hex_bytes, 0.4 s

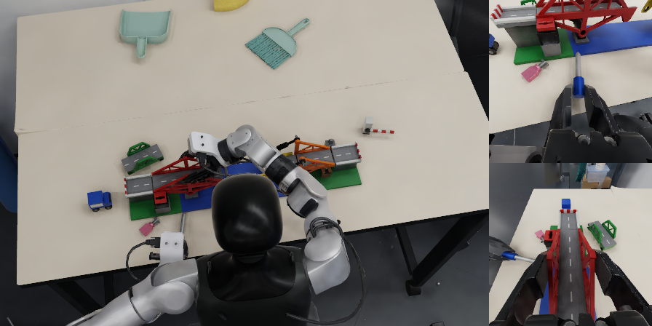R -138 1230 665, -85 51 -14, -16 1 99, 52. L -147 1303 517, 6 53 85, 100 0 -7, 16. Camera 1332, 0 87 49, 100 0 0

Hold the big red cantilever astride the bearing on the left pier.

7F980280080180C8068D38B58AC8387D490C644FEE
